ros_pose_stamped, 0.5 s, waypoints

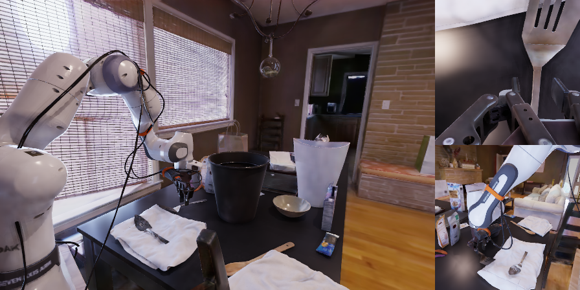R 575 193 38, -2 -1 -100, 7 100 -1, 42. Camera 9 -600 524, 69 69 -20, 71 -71 1
pose: {position: {x: 0.5748, y: 0.1931, z: 0.0380}, orientation: {x: -0.034, y: -0.999, z: 0.005, w: 0.010}}
gripper: {position: 0.0416}

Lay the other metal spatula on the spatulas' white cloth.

pose: {position: {x: 0.5838, y: 0.1959, z: 0.0158}, orientation: {x: -0.036, y: -0.999, z: 0.001, w: 0.002}}
gripper: {position: 0.0417}
